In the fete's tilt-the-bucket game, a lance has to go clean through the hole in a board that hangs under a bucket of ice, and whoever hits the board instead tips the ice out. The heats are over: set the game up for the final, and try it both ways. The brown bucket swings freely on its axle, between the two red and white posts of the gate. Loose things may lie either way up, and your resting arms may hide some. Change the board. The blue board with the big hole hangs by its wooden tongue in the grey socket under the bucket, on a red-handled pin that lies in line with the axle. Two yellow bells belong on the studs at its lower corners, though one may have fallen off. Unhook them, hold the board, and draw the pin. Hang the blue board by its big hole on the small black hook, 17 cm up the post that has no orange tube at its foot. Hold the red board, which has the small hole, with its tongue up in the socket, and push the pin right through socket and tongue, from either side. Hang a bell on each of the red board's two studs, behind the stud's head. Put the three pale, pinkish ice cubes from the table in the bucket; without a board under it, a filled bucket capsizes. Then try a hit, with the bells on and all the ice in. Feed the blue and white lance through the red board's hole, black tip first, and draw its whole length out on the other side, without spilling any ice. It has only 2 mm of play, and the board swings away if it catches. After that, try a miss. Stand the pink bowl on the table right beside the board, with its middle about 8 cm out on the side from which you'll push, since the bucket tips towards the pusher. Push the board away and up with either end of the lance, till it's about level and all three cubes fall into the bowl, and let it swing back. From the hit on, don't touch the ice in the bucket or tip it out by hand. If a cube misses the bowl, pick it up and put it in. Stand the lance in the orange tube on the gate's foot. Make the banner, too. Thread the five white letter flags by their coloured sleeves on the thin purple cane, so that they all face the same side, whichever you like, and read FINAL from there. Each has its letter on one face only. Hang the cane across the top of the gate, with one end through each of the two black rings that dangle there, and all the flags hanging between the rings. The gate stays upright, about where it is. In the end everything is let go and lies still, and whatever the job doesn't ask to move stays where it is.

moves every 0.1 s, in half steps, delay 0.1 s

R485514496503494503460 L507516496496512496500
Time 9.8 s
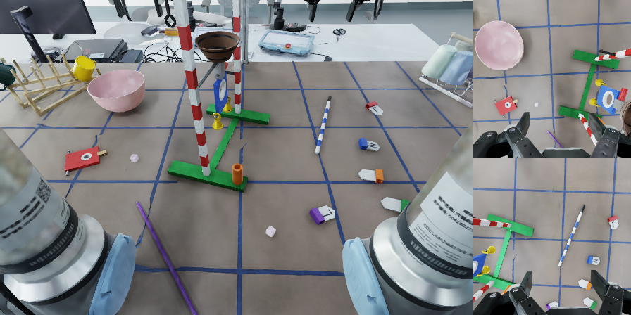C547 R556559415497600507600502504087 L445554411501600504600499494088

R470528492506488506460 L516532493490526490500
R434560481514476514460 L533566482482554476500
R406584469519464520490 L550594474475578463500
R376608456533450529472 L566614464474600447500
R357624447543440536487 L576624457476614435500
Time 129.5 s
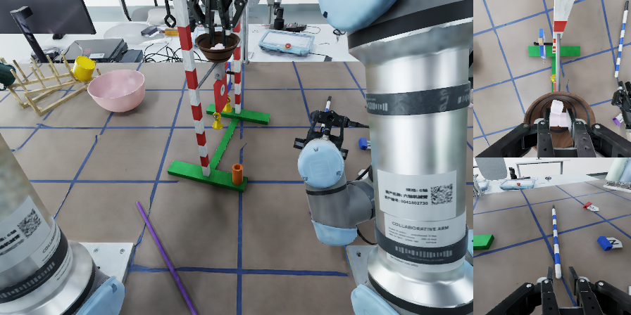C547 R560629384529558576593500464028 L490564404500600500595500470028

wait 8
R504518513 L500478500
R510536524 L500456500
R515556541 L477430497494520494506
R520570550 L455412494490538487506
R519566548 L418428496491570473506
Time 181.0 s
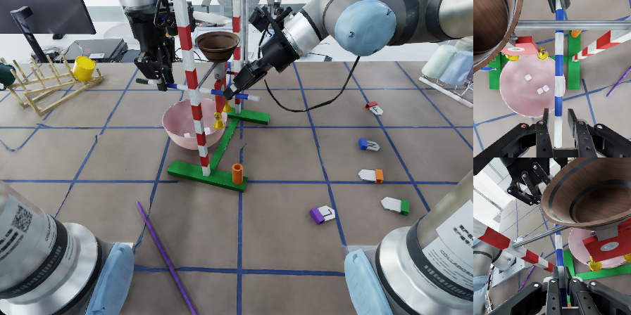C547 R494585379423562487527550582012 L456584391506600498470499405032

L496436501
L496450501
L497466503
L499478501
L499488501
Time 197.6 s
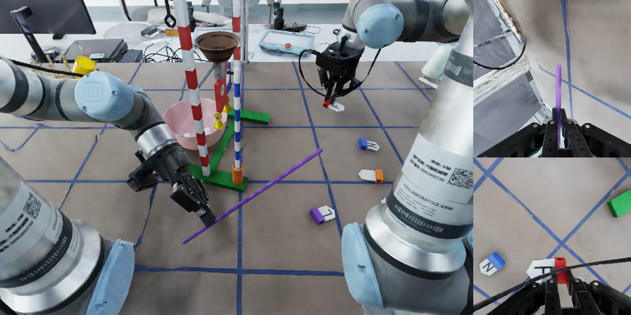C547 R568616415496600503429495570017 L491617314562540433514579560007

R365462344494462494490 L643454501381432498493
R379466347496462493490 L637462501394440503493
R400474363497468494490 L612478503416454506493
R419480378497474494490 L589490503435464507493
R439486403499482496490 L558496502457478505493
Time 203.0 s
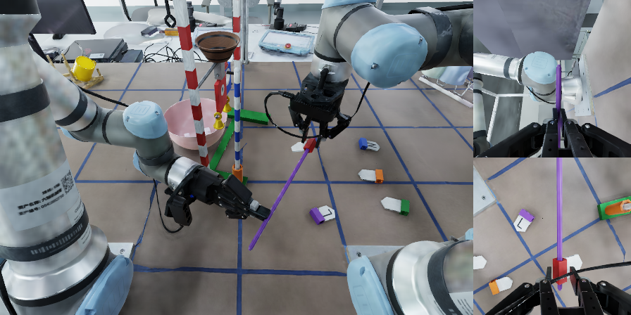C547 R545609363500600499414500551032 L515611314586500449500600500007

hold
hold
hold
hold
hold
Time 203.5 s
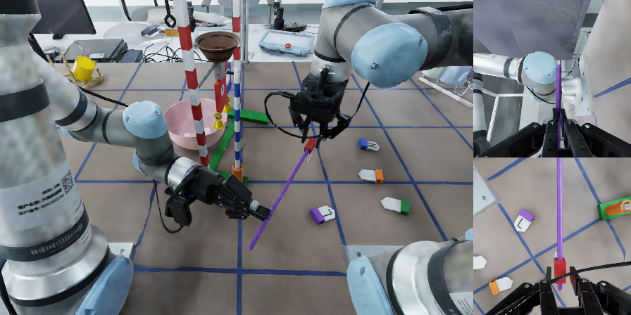C547 R545609363500600499414500551032 L515611314586500449500600500007

hold
hold
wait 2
R501480501
R503460500
R535448494499504499500
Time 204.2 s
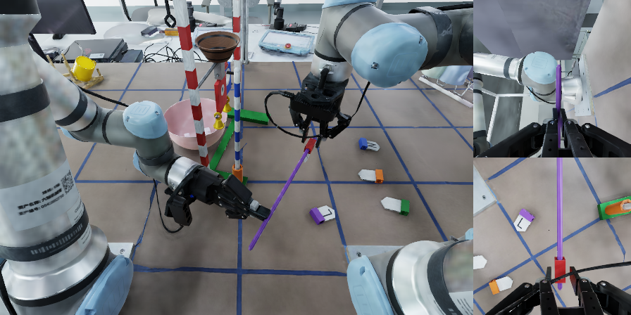C547 R545608363500600499414501551032 L515611314586500449500600500007

R567442488500506497500
R615454472499508493500
R653468457496506490500
R678502439492498486500
R689534425488492481500
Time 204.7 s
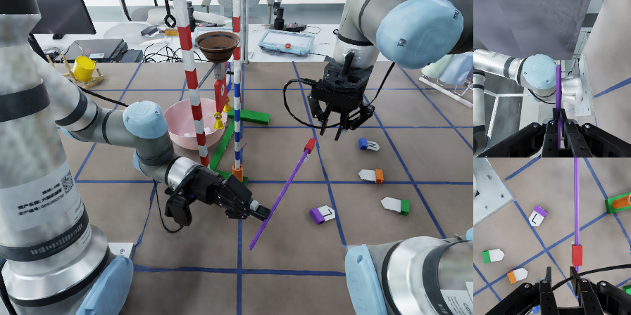C547 R560601360503600498416504554032 L515611314586500449500600500007

R689566420488484481500
R687588420489478483500
R678600419495480489500
R672606419499484493500
R648600420499490496500
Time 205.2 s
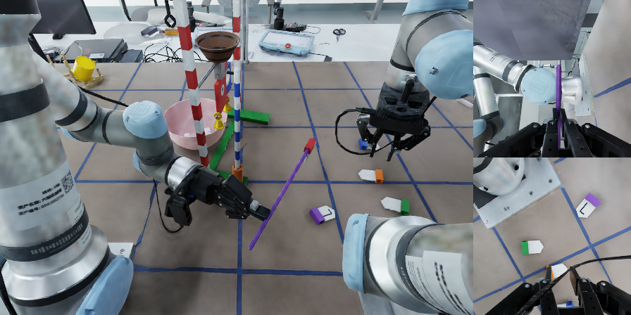C547 R588612349511599494412513546032 L515611314586500449500600500007

R629592420500494497500
R594574431
R569558442499496499500
R542538460
R523522475
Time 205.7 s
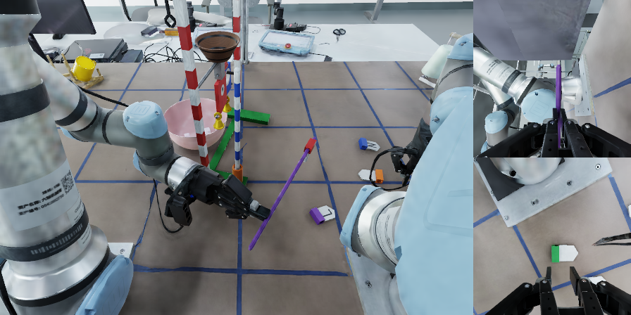C547 R605624339513599494411514543032 L515611314586500449500600500007

R512512486
R504506493
R503504497
hold
hold
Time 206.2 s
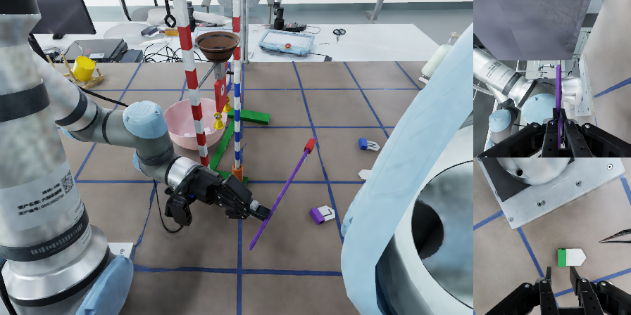C547 R606625338513599494411514543032 L515611314586500449500600500007

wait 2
R499524499
R497548497500502500500
R497572497
R497588497500504500500
R497582497
R497570497
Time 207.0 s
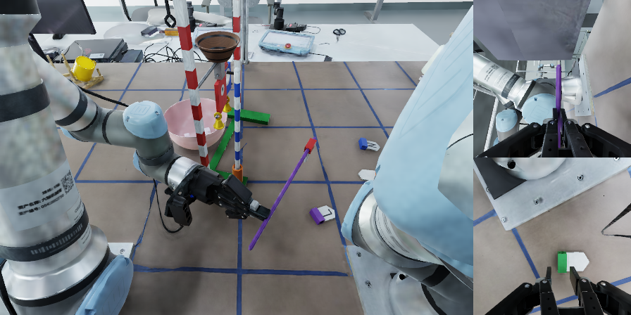C547 R606634337513599494411514544032 L515611314586500449500600500007

R499548499
R499530499
R499516499500500500468
R499508501500500500468
R499502501500500500468
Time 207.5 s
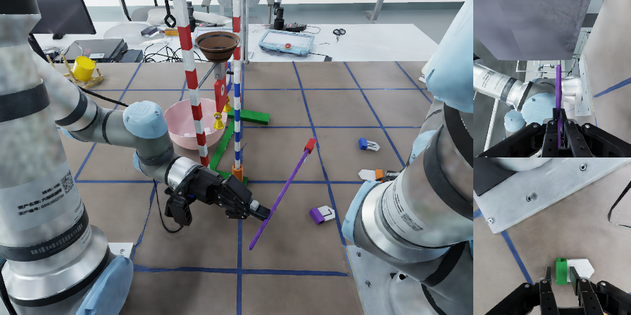C547 R606640337513599494411514544032 L515611314586500449500600500007

hold
R500500500500500500483
R500500500500500500483
R500500500500500500483
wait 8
R499478501
R497456503
R484430535503502503490
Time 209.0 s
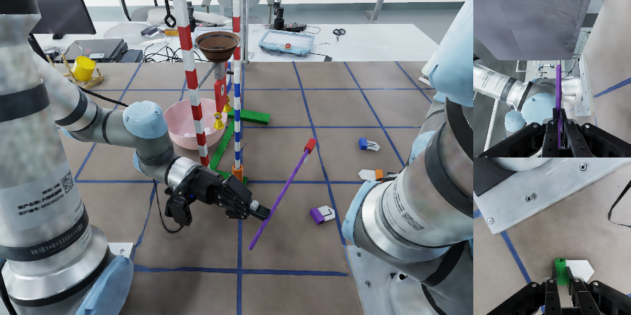C547 R606639337513599493411514544017 L515611314586500449500600500007

R471408565506502503490
R442400607508504506490
R417396636510506507490
R387402651510506510490
R364408659510508510490
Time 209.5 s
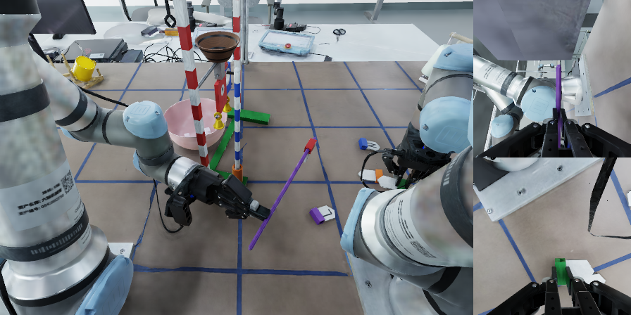C547 R599626350510599496412511546017 L515611314586500449500600500007

R342416653508508511490
R327422646507508513490
R315430629504506513490
R311438613503506511490
R325450583501504510490
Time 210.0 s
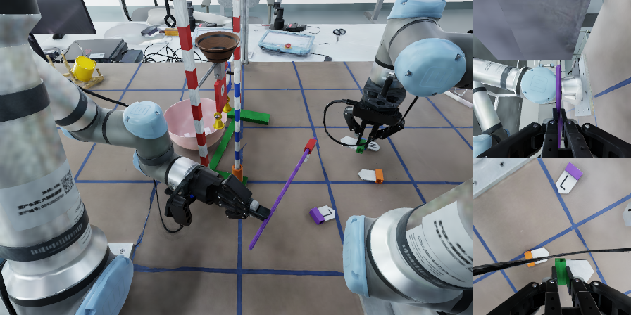C547 R575614372504600500413503550017 L515611314586500449500600500007

R342460561500504508490
R379472525500502506490
R411482497
R444490488
R466494488
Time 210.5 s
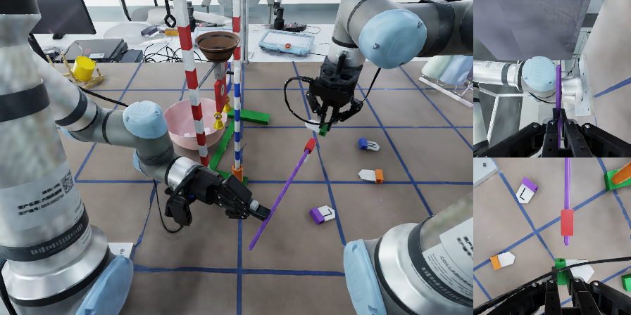C547 R556609378501600500414501551017 L515611314586500449500600500007

R482496493
R490496496
R496496499
R497498500
hold
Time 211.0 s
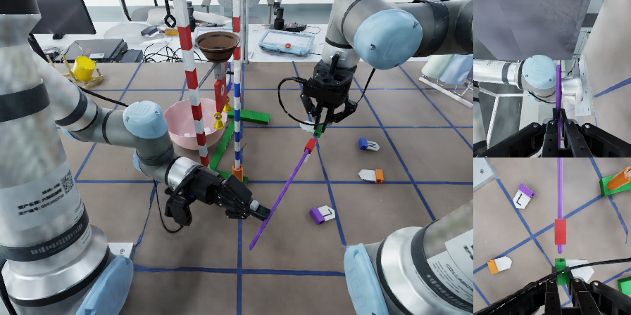C547 R553609377500600500414501551017 L515611314586500449500600500007

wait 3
R496498493
R492500486
R489500480
R488500476
R482500467
R477500459
R468500447
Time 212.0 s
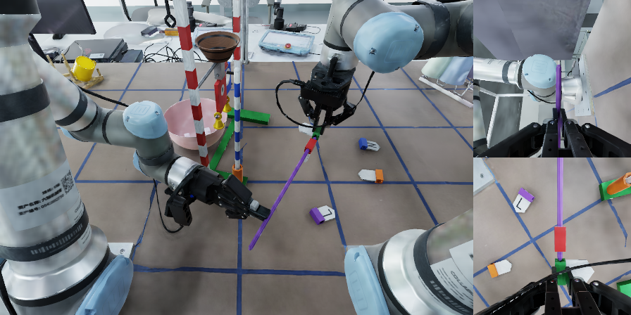C547 R551609373500600500414500551017 L515611314586500449500600500007

R463500436
R463500439
R467500443
R477500459
R485500473
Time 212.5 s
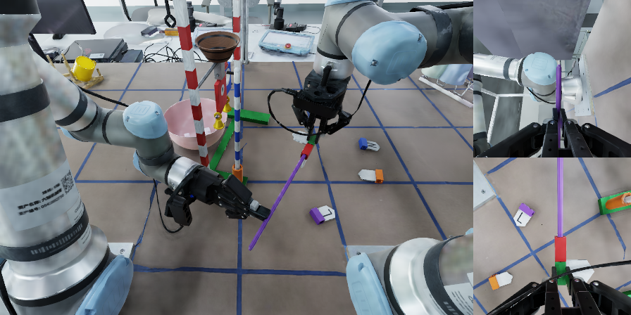C547 R546609365500600500414500551017 L515611314586500449500600500007

R493500484500500500515
R497500491500500500515
R499500496500500500515
R501500499500500500515
R501500501500502500508
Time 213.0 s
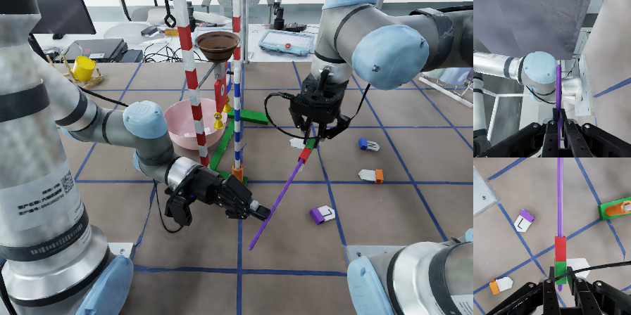C547 R545609363500600500414500551032 L515611314586500449500600500007

hold
hold
hold
hold
hold
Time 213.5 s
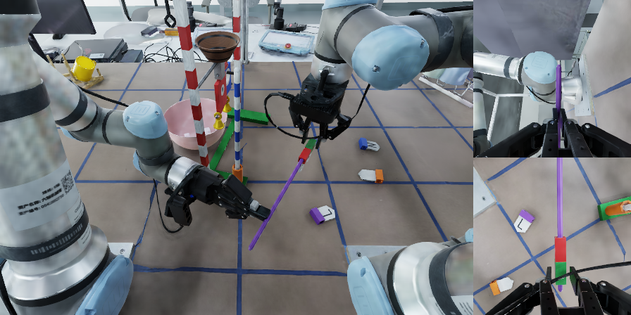C547 R545609362500600500415500552032 L515611314586500449500600500007

hold
hold
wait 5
R500482500
R501462501
R527454519501500499500
